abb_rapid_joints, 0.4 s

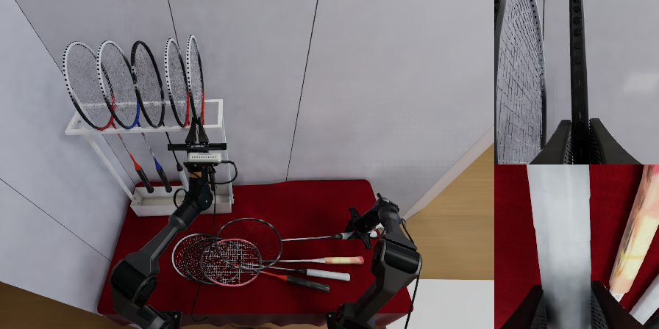R joints -26 105 -69 14 64 51, 310 -394 115, -1 27 -96, -99 -15 -4, 23. L joints -31 95 -85 -25 -56 41, 430 149 626, 72 -1 70, 2 -100 -2, 9. Camera -120 1 1124, 62 1 -78, 0 -100 -2
T_ROB_R: MoveAbsJ [-26.4,105.4,-69.1,13.7,64.4,50.6], vmax, fine, tool0;
T_ROB_R: g_MoveTo 23.5;
T_ROB_L: MoveAbsJ [-30.6,95.2,-85.4,-25.0,-56.0,40.7], vmax, fine, tool0;
T_ROB_L: g_MoveTo 9.1;

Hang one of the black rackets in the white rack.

T_ROB_R: MoveAbsJ [-26.4,105.4,-69.4,13.8,64.7,50.6], vmax, fine, tool0;
T_ROB_R: g_MoveTo 0.0;
T_ROB_L: MoveAbsJ [-30.5,94.7,-84.9,-25.7,-56.2,40.8], vmax, fine, tool0;
T_ROB_L: g_MoveTo 0.0;
